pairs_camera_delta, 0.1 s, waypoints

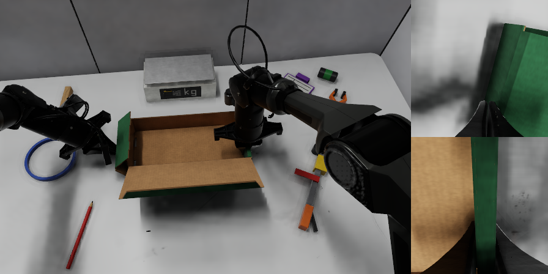R 92 25 771, 3 55 84, 100 -9 2, 8. L -207 24 737, 61 38 69, 75 -57 -34, 0. Camera 677, 0 -55 -84

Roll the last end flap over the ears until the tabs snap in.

R: position x=+0 y=+0 z=+0 rotation rx=+0.1 ry=+0.1 rz=+0.3 grip=-8 | L: position x=+3 y=+0 z=-5 rotation rx=-1.7 ry=-1.0 rz=-1.8 grip=+40
